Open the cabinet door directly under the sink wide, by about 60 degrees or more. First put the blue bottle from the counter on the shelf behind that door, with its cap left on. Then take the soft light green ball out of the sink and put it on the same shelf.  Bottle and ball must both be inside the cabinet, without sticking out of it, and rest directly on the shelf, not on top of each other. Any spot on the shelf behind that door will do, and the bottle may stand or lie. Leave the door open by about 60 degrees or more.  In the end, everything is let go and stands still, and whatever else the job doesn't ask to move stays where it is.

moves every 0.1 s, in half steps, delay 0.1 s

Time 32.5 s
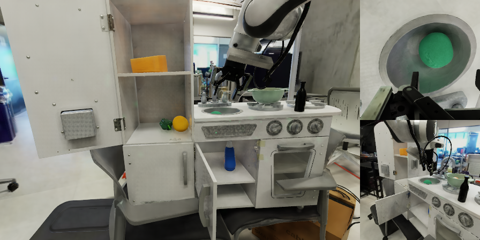C514 R541523419477593529403476498070e615445299

R500502504
hold
hold
hold
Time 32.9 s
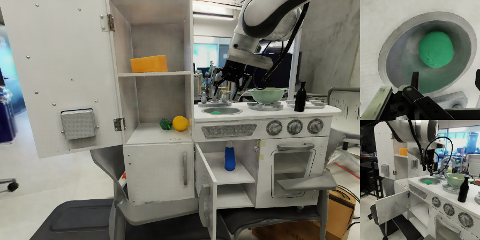C514 R541524420476593528403476497070e614447299

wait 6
R492512510
R482526522496500498500
R470548538
R459566552494498500500
R463578552
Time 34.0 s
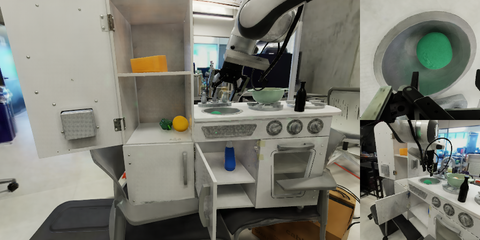C514 R538527422477594526403477497070e610452301

R475584546
R490580538
R502572530
R506560524
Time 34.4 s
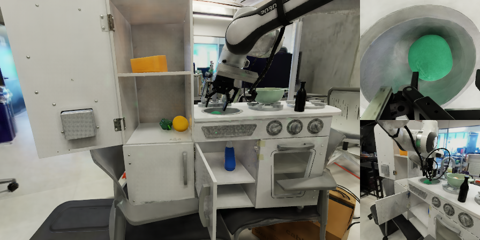C514 R534538425476594524403476497070e603463304

R506552520
R504548516
R502546514
R502538506
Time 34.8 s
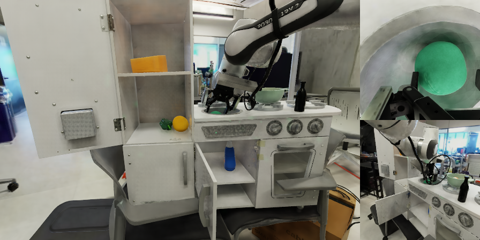C514 R534545426476594522403476497070e601468304

R502528500506502498500
R502520500506502498500
R504514500
R506512500
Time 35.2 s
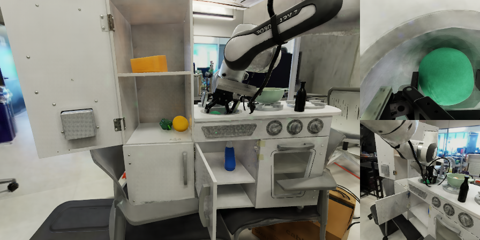C514 R534547426475594523403475497070e601469304

R506510500
R506510500
R506510500
R506510498
R504508496
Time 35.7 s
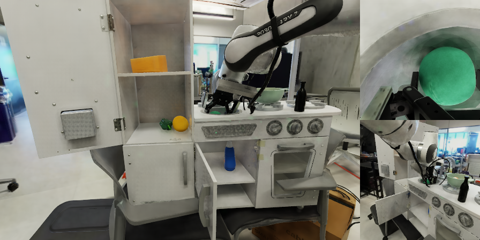C514 R534548427475594525403475497070e601469304

R502502496
R500498496
R500496496
hold
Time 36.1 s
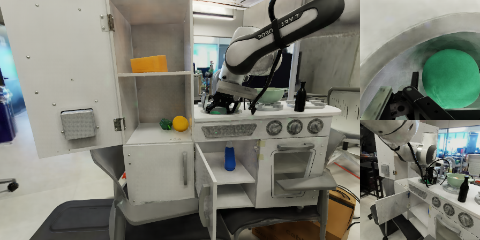C514 R535548426476594525403476498070e602468304

hold
hold
hold
hold
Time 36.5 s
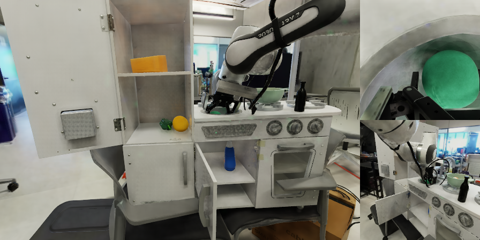C514 R535548426477594525403476498070e602468304

R498500502500500502460
R498500502500500502460
R500500502500500502460
R500498502500500502460
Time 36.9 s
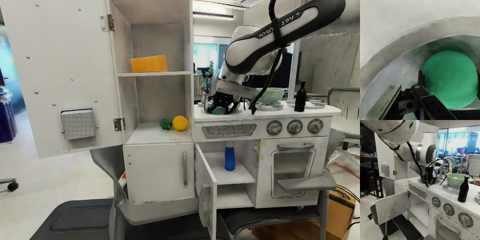C514 R535548426477594525403477498052e602468304

R500498502500500502460
R500498502500500502460
R500498502500500502460
hold
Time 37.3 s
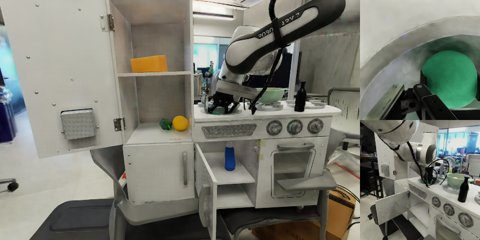C514 R535548426476594525403476498052e603467304

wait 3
R504482494
R508462490
R522422478508502490490
R534388468518506478490
R542370456524508468490
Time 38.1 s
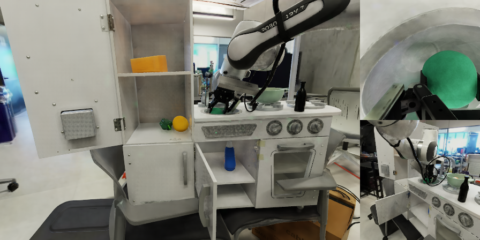C514 R535540426476593529403476497052e605460303

R553368447528510460490
R557388431530510460490
R559406421532510464490
R553440399530508472490
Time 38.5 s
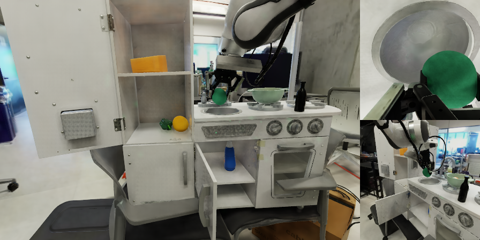C514 R538521421492590543400491499052e608441296

R547464383528508480490e497352396
R540484356530508486490e487356382
R532492338532508490490
R524494334532506492490
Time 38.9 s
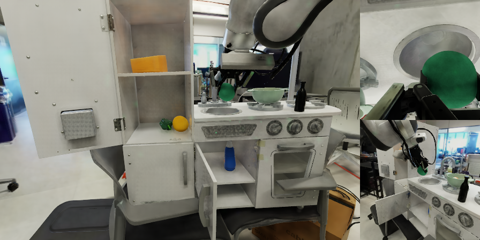C514 R541520405499583556400498501052e608423284

R518492336532504494490
R512510360532502494490
R503528382532500496490
R493558424530498498490
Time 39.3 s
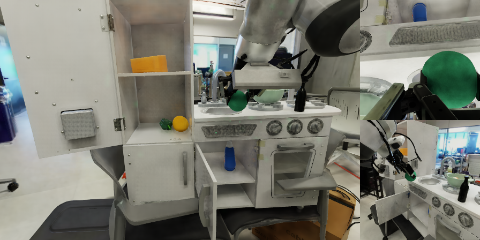C514 R544525382502574567400500503052e605413273

R484580462526496500490
R476606496526494500490
R466630520526490500490
R456654530526488502490
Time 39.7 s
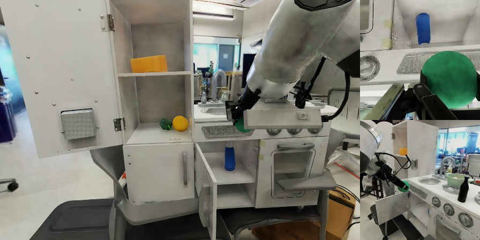C514 R546541375502566575400501501052e602416276

R450668535524488502490
R444666541524488504490
R439660545524488504490
R441636545522488504490
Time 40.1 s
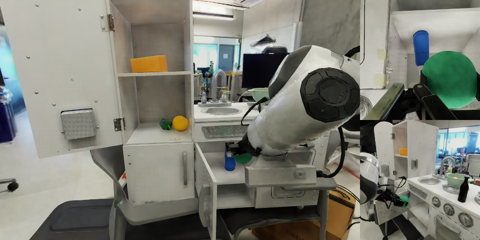C514 R544566375499558581400502497052e598430288

R443616545520490504490
R450582543518490504490
R454554541516492504490e492584536
R458526538512494504490e496556524
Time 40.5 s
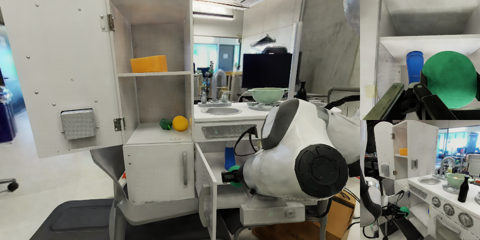C514 R542583376496554584400502494052e596444296

R462506534510494504490
R464494530508496504490
R466488528508496502490
R468490526508496502490
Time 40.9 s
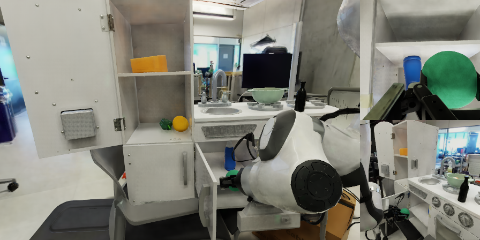C514 R541585377495553585400501494052e596448298

R470490524508496502490
R474496520506496502490
R484500512
R492504506
